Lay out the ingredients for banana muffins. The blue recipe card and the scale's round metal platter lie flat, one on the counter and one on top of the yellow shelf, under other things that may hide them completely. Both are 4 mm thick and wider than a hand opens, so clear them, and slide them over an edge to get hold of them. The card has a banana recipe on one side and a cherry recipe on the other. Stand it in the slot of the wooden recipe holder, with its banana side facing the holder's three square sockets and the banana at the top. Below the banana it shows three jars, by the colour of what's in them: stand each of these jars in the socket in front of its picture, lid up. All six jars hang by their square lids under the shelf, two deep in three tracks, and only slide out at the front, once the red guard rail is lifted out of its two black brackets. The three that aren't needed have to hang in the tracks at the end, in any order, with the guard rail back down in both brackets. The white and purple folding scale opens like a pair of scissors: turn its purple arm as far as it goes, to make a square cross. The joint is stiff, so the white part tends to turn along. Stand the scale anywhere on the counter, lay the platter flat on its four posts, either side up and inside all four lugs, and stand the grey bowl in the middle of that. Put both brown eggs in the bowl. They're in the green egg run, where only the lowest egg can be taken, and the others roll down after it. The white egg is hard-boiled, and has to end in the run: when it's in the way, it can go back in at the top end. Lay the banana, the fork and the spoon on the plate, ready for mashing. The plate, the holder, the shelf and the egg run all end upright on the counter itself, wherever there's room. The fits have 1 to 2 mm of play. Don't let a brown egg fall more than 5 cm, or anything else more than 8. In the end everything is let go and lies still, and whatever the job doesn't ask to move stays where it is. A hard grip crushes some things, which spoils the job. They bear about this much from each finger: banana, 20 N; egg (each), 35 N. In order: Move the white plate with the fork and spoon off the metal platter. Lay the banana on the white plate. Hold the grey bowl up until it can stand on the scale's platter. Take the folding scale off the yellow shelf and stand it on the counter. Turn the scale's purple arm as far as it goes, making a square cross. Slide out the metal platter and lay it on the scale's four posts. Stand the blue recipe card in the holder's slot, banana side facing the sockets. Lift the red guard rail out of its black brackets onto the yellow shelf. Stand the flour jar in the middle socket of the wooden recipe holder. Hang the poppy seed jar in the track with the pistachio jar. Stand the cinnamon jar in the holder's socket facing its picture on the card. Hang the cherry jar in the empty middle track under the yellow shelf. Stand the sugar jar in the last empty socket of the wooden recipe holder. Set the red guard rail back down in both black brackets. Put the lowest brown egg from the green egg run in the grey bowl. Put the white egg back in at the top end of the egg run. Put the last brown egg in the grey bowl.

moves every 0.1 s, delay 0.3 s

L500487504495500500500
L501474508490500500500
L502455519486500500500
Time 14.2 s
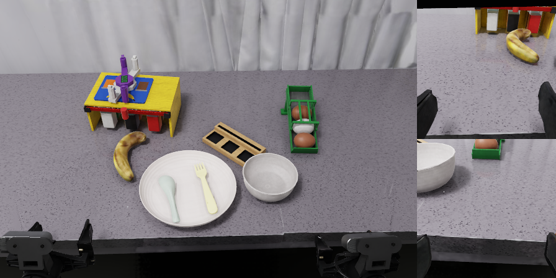C543 R568671360489534594599504510100 L428666363502518598600499498100

L503437530485501500500
L511447536485503496492
L519464536485504491492
L528485529485506487482
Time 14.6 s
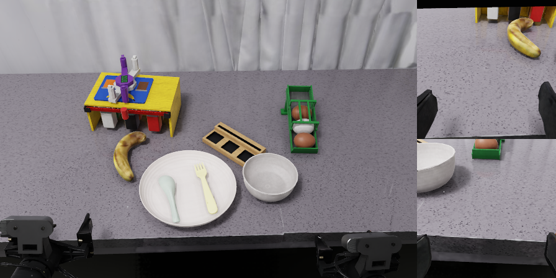C543 R568671360489534594599504510100 L428661366501533594600500498100

L534495523487507485485
L537500520487506483479
L539501519487506482485
L540502520486504482478
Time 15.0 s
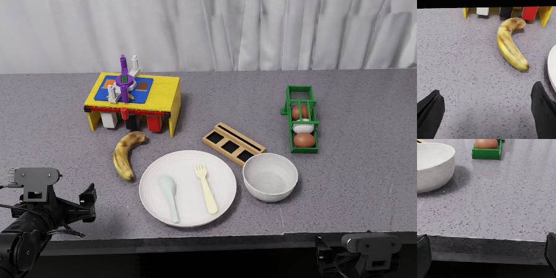C543 R568671360489534594599504510100 L433655375508551586600492495083

L539503521487504484484
L530498516491503488492
L526496515493501489484
L525494514494501491485
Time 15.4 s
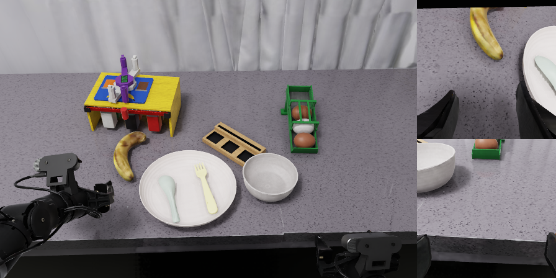C543 R568671360489534594599504510100 L444661381522564573596475493055

L525495514495501491492
L522493513496501491500
L517489511498501492500
L515487510500501494491
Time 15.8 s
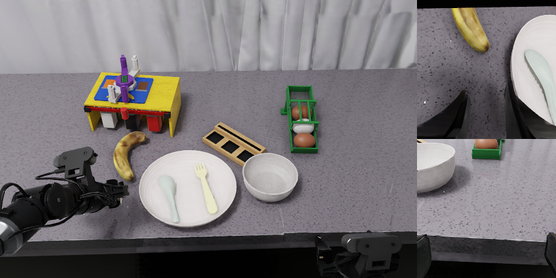C543 R568671360489534594599504510100 L451666384528571565594466496036

L514487510500501495491
L514488509500501495495
L514488509500500494500
L514487509500500494500
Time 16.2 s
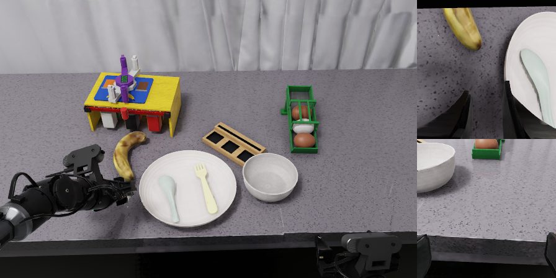C543 R568671360489534594599504510100 L455669387531573560592462498028

L514487509500500494500
L513485508501500494500
L511483507502500495500
L510482505502500495500
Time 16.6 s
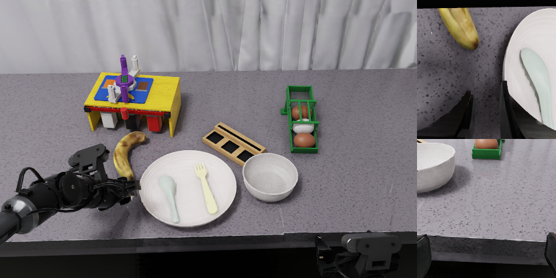C543 R568671360489534594599504510100 L456671388532575558592461500027

L509482505503501495500
L508482504503501496500
L508482504503501497500
L506486503502501497500
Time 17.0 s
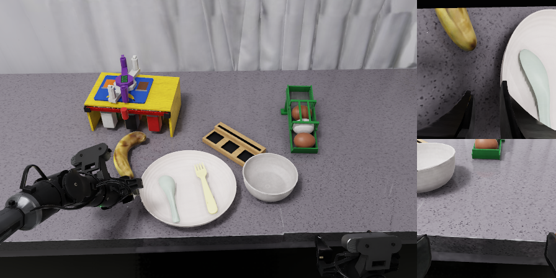C543 R568671360489534594599504510100 L457671389533575557591459502027

L504491500
L502495498
L501497499
L500498500
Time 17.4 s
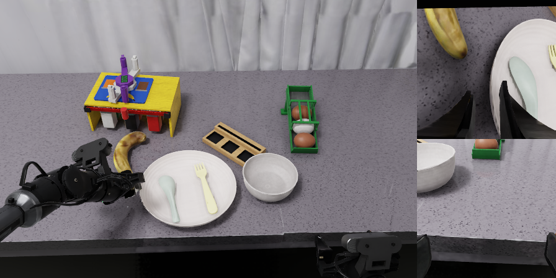C543 R568671360489534594599504510100 L459668390535573559590456500027

hold
hold
hold
L503506506
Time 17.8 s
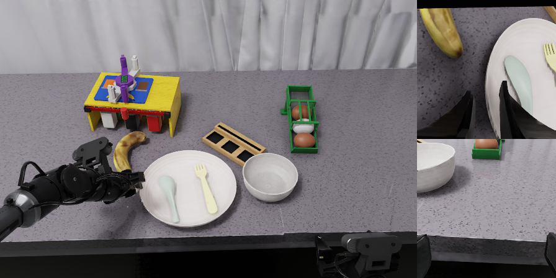C543 R568671360489534594599504510100 L459667390536572559590456499027

L505510510
L506513513
L506513512
L506511510
L505509509
L505508507
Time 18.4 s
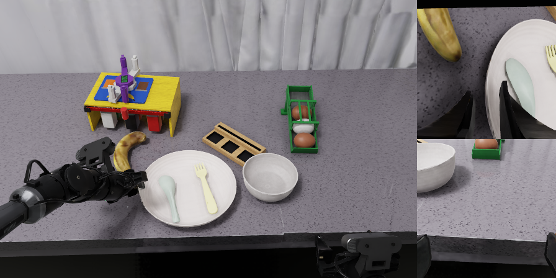C543 R568671360489534594599504510100 L461670393536572559589455500027

L504506505
L504506505
L504507506
L504507505
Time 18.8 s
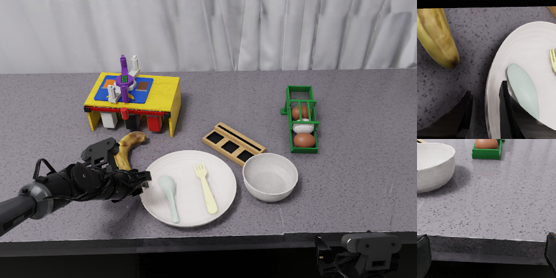C543 R568671360489534594599504510100 L462672395536572559589455500027

L503505503
L502503502
L501503501500500501474
L501503500500500501474
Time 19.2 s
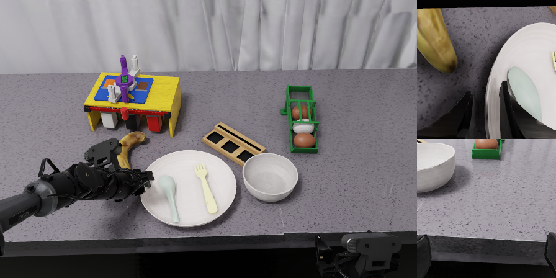C543 R568671360489534594599504510100 L463674396536572559589455500027

L501502500500500501487
L501502500
L501502499
L501502499
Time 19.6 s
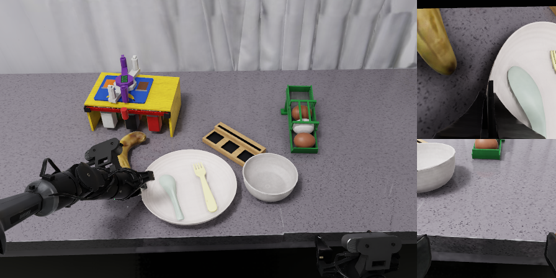C543 R568671360489534594599504510100 L463674397536572559590456499004

L501502499
L501502499
hold
hold
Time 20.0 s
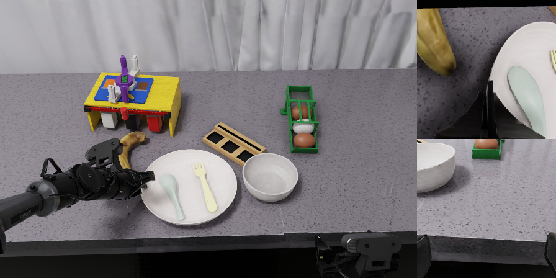C543 R568671360489534594599504510100 L463674397536572560590456499004

hold
L491485498500499500498
L483468498500498500498
L464457496500495498498
L449449498502491497498
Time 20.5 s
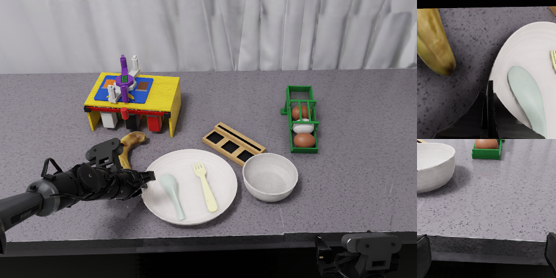C543 R568671360489534594599504510100 L463674397536572560590456500004

L447454499504490495498
L453462499504491495498
L459468498504493494498
L474475499503495495498
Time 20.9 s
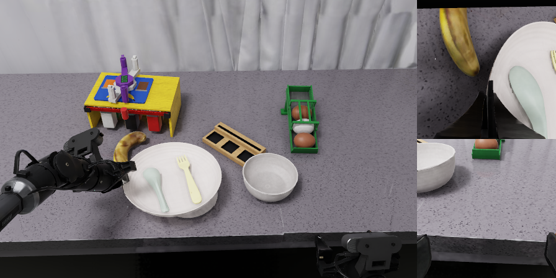C543 R568671360489534594599504510100 L451664395533574559590456506004

L474480499504496495498
L470483498504495495498
L462484497504495495498
L475485498504496495498
